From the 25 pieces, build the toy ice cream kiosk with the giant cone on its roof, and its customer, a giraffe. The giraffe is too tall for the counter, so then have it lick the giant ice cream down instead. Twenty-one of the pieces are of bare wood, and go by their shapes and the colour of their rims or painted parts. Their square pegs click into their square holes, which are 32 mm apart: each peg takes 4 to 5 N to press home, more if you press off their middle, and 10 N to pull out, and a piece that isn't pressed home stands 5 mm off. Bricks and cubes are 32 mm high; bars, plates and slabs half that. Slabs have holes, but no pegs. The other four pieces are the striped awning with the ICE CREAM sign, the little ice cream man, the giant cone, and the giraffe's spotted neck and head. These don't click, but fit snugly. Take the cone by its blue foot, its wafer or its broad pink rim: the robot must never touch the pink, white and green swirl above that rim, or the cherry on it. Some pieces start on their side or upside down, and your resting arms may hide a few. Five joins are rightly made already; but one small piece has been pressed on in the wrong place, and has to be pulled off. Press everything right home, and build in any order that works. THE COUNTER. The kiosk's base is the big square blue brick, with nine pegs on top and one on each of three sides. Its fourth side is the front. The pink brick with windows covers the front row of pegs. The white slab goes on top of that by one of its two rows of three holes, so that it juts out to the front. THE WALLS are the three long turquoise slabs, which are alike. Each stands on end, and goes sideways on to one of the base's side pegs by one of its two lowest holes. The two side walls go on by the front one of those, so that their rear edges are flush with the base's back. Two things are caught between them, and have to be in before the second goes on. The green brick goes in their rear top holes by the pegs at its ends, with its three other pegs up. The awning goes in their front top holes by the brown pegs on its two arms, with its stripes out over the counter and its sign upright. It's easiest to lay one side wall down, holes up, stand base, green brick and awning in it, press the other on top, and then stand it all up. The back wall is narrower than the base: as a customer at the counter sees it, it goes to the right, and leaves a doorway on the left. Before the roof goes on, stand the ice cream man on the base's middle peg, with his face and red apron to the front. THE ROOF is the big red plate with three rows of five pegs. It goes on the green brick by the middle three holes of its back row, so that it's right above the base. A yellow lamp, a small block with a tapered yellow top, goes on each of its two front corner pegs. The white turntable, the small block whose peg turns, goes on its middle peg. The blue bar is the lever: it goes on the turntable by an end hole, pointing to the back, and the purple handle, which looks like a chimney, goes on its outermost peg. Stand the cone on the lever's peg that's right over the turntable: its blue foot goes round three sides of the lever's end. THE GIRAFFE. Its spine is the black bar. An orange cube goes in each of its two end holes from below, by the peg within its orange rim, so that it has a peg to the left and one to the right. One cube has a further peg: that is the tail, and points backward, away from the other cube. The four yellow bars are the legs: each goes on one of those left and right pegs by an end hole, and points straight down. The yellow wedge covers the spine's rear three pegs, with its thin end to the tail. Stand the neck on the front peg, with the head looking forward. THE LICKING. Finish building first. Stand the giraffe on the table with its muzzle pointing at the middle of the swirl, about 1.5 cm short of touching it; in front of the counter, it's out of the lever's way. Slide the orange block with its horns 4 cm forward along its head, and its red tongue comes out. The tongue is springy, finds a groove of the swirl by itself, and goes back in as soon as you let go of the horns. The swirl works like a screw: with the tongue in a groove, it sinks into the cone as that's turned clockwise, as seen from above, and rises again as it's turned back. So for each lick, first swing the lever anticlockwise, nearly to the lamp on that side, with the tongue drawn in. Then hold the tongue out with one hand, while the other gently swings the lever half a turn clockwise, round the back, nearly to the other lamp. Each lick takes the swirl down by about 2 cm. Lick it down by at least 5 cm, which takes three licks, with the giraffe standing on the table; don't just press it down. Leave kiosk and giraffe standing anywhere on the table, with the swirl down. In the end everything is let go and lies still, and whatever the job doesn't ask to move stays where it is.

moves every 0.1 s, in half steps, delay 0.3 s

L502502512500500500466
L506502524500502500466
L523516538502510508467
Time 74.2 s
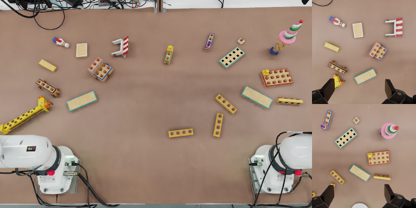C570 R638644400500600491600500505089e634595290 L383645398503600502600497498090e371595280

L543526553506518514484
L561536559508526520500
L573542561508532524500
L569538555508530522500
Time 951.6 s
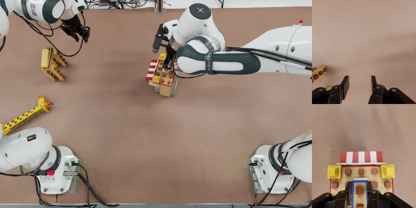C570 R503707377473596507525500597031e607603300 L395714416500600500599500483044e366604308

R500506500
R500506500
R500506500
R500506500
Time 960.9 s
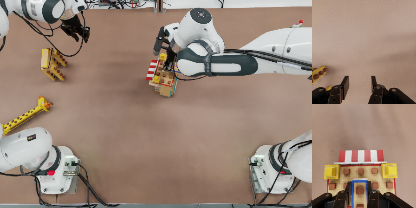C570 R504711376473596507525500597031e607603301 L395714416500600500599500483044e366604308

R498512502
R498512502
R498512502
R498516502
R496518502
R496520500
R498522500
R498522500
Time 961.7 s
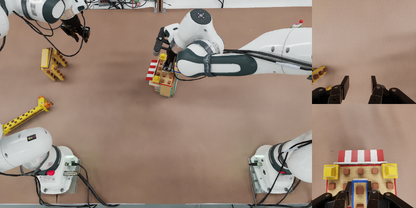C570 R504712377473596507525500597031e606603301 L395714416500600500599500483044e366604308

R498526500
R498526500
R498526500
R498526500
R498526500
R498526500
R498526500
R498526500
R498526500
R500518500 L498496504500496500500
R500510500 L496492508500494502500
R500500500 L486478504498484504520
R500492500 L474466496498476506520
R500492500500500500519 L460452491496464510519
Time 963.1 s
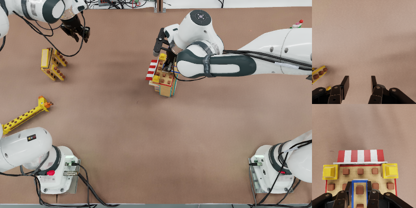C570 R503712377473596507525500597031e606603301 L395714416500600500599500483044e366604308

R500492500500500500519 L450444485494456512506
R502488500500500500519 L444444485494452514500
R502484500500500500514 L442448487494450514500
R504476500 L440456489496450514500
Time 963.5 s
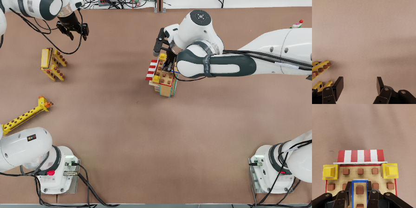C570 R503712377473596507525500597036e606603301 L390709415497600498600503499064e366603306

R508468498 L440462491496448514500
R512448496 L438468489496448514500
R518432496 L436470487496448514500
R526424516 L434472483496450514500
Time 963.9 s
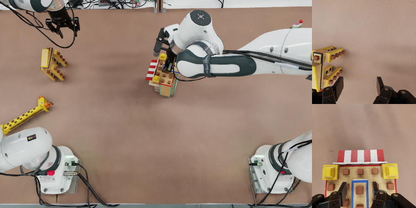C570 R503712377473596507525500597049e607603301 L381702413491599494596510524064e367602304

R533424541500500498500 L432474481496450514500
R551442557498502494500 L436478481496456514500
R565460565498502492500 L440480481496460512500
R575472567496502492500 L446484483498464512500
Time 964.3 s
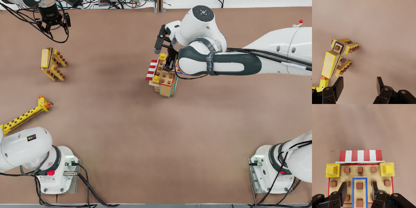C570 R506705378473596508524499597049e609602300 L371698410486598489586518548064e366601303

R579478563496502492500 L446488483498464512500
R581480559496502492500 L444490483498466512500
R579480555498500492500 L442490483498466510500
R581482551498500492500 L440492485498466510500
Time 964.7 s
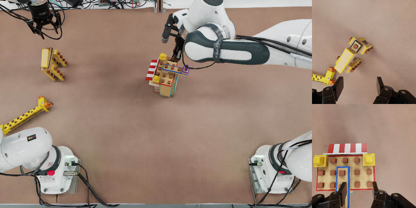C570 R516702388477597507525500597049e611602300 L362695408482597485573523564064e366601302

R583484549498500492500 L438492485498466510500
R585484547498502492500 L438494485498466512500
R587484547498502492500 L438498483498466512500
R589486545498502492500 L438502479498466512500
